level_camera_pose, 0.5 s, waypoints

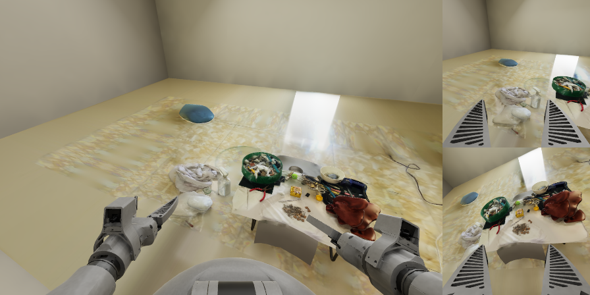R 310 500 298, 3 64 77, 86 37 -34, 119. L -212 447 372, 3 36 93, 100 0 -3, 119. Base. Camera 736, -1 56 83, 100 2 0
R577625324503564577586537466119 L447612343503536593600500497119 B500500500

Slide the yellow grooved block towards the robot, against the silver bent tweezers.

R578625324 B525499519
